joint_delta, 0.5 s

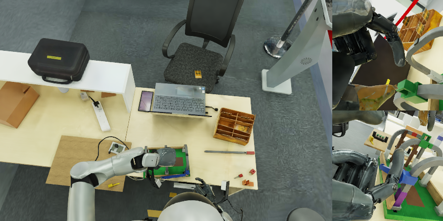R joints 9 -17 33 -103 -57 -7 -7, 270 -115 167, 45 76 47, 76 -4 -65, 35, tips 26 107 127, 18 148 136, 2 107 74, -19 110 78, -39 109 74. L joints -71 21 -79 -97 -70 -27 -26, 372 43 192, 49 6 -87, -13 99 0, 29, tips 55 -112 115, 58 -148 129, 28 -105 68, 7 -114 72, -12 -119 68. Camera 74 43 1320, 46 1 -89, 5 -100 1

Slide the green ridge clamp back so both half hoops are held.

R500500500500500500500504t500500500i500500500r500500500 L509499491513491521502505t500499499i500500500r500500500
